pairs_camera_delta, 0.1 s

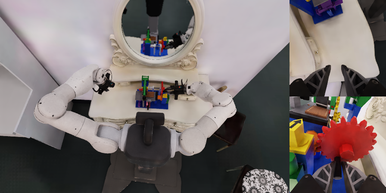R 166 -40 1332, -86 6 50, 6 -97 23, 14. L -251 -59 1174, 11 29 95, -34 91 -24, 21. Camera 1242, 1 -47 -88

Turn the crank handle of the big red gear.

R: position x=+0 y=-6 z=+4 rotation rx=+0.0 ry=-0.2 rz=+0.0 grip=-2 | L: position x=+0 y=+0 z=+0 grip=+1
